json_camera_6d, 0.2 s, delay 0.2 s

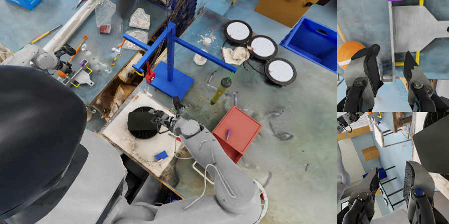R -82 7 841, -74 -35 58, 30 59 75, 32. L -588 -251 1011, 2 1 100, 81 58 -2, 27. Camera 992, 0 -31 -95
{"right": {"position": [-0.082, 0.007, 0.841], "rotation": [0.601, -0.727, 0.332, 0.304, 0.593, 0.746], "gripper": 0.032}, "left": {"position": [-0.588, -0.251, 1.011], "rotation": [0.584, -0.812, -0.004, 0.811, 0.584, -0.023], "gripper": 0.027}}

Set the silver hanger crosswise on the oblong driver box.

{"right": {"position": [-0.082, 0.006, 0.841], "rotation": [0.600, -0.727, 0.333, 0.303, 0.592, 0.747], "gripper": 0.031}, "left": {"position": [-0.588, -0.250, 1.037], "rotation": [0.577, -0.817, -0.003, 0.816, 0.577, -0.021], "gripper": 0.026}}
